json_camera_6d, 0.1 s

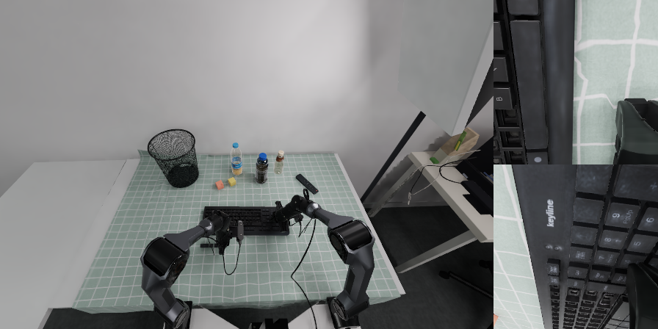R 126 273 940, -41 53 74, 9 84 -54, 0. L -100 356 879, -1 69 72, 0 72 -69, 13. Camera 918, 0 -67 -74
{"right": {"position": [0.126, 0.273, 0.940], "rotation": [0.906, 0.153, 0.394, 0.094, 0.837, -0.539], "gripper": 0.000}, "left": {"position": [-0.100, 0.356, 0.879], "rotation": [1.000, 0.009, 0.004, -0.004, 0.725, -0.689], "gripper": 0.013}}

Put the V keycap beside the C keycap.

{"right": {"position": [0.139, 0.299, 0.947], "rotation": [0.922, 0.139, 0.362, 0.109, 0.803, -0.585], "gripper": 0.000}, "left": {"position": [-0.098, 0.360, 0.885], "rotation": [1.000, 0.017, 0.001, -0.011, 0.722, -0.692], "gripper": 0.000}}
